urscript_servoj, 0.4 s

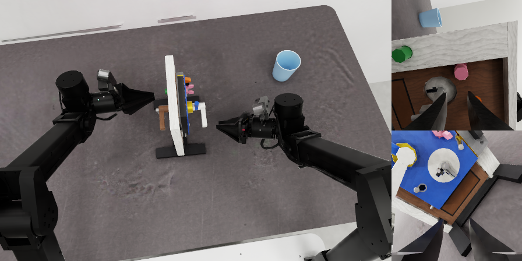R joints 7 108 51 23 -59 15, 397 -108 97, 32 90 -29, 58 -43 -69, 27. L joints -7 133 90 26 83 -64, 482 77 154, 1 -100 -3, -16 -3 99, 23. Camera 149 -6 747, 35 -4 -94, -14 -99 -1
servoj([0.1188, 1.8934, 0.8969, 0.4033, -1.0308, 0.2641]) # right
rq_move(177) # right
servoj([-0.1308, 2.3212, 1.5712, 0.4600, 1.4502, -1.1196]) # left
rq_move(188) # left

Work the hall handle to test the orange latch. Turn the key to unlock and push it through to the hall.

servoj([0.1306, 1.9456, 0.7638, 1.1369, -1.1140, 1.2156]) # right
rq_move(173) # right
servoj([-0.1070, 2.3750, 1.5374, 0.7744, 1.4957, -2.0574]) # left
rq_move(185) # left
